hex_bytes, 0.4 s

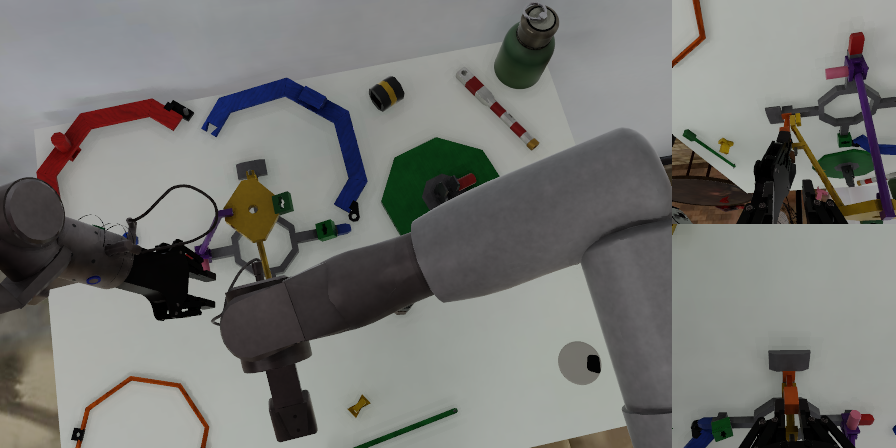R -81 896 180, -5 96 26, -98 0 -20, 13. L -156 800 180, 52 86 -1, -4 3 100, 26. Camera 960, 0 95 31, 100 0 0

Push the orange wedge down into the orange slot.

80B80285D800800800FFF8008008008008008009D3
